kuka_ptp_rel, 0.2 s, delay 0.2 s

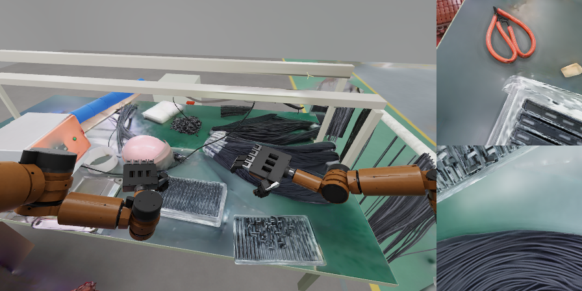R joints 148 -54 -1 69 -95 -33 -28, 628 -145 154, 14 4 -99, -93 -34 -15, 111, tips -94 -59 160, -148 -175 145, -124 -197 143, -38 -91 42, -19 -109 35. L joints -138 -82 -9 69 33 -104 86, 666 311 92, 10 8 -99, 58 80 13, 24, tips -95 80 143, -91 107 142, -62 117 141, -37 90 43, -18 109 35. Torso joints 583. Base. Head 0 39. Camera 95 -1 787, 78 0 -63, 0 -100 0

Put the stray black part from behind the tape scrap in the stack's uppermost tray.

R: GRIP(110.0)
L: PTP_REL {A1 0.00, A2 -0.91, A3 -0.02, A4 -0.27, A5 0.36, A6 0.32, A7 -0.09}
L: GRIP(23.1)
